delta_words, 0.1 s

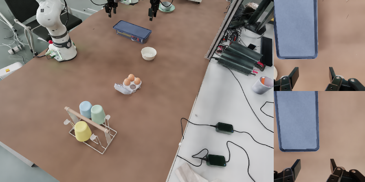R -168 662 1233, 0 100 0, -48 1 -88, 65. L 156 662 1207, 0 100 0, 48 0 88, 65. Camera 848, 3 81 59, 100 -4 0

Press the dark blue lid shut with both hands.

R down 1 tipaway 0 L down 1 near 2 tipaway 0 close 1
